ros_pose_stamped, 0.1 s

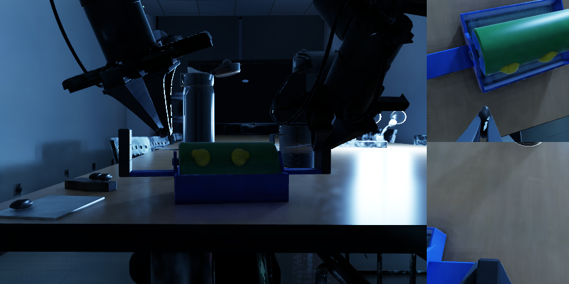R 460 -136 72, 73 11 -67, 16 -99 0, 14. L 369 73 96, 32 -31 -89, -17 -95 27, 6. Camera -48 -3 92, 100 4 -4, 4 -100 0
right_pose: {position: {x: 0.4601, y: -0.1355, z: 0.0720}, orientation: {x: -0.911, y: -0.072, z: -0.405, w: 0.031}}
right_gripper: {position: 0.0140}
left_pose: {position: {x: 0.3688, y: 0.0728, z: 0.0959}, orientation: {x: 0.971, y: -0.058, z: 0.176, w: 0.150}}
left_gripper: {position: 0.0058}

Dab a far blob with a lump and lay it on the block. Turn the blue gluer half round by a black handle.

right_pose: {position: {x: 0.4523, y: -0.1412, z: 0.0750}, orientation: {x: -0.910, y: -0.026, z: -0.414, w: 0.007}}
right_gripper: {position: 0.0000}
left_pose: {position: {x: 0.3753, y: 0.0586, z: 0.0871}, orientation: {x: 0.969, y: -0.033, z: 0.184, w: 0.162}}
left_gripper: {position: 0.0000}
